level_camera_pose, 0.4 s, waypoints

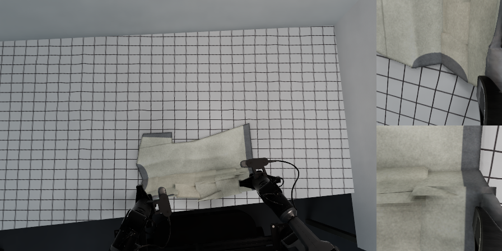R 245 1353 2, -2 97 22, 100 0 10, 12. L -144 1286 -78, 7 97 23, 23 21 -95, 12. Camera 1461, 0 99 14, 100 0 0
R561838250498597522600500510012 L464822230507597523523521405012

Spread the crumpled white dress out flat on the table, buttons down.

R562842248498599517599500510000 L464827227507598516522514403000
